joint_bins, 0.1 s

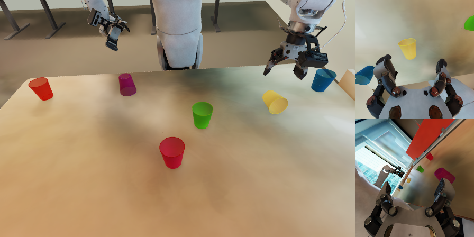R joints -162 -38 80 -108 -54 -35 -75, 97 -259 196, 91 40 14, 36 -54 -76, 119. L joints 70 -40 -79 -102 31 14 -87, 398 363 156, 19 -12 -97, -5 -99 12, 105. Camera 992 1 552, -71 -1 -70, 2 100 -3

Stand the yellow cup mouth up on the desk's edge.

128 128 128 128 128 128 128 254 90 129 174 155 112 132 128 222
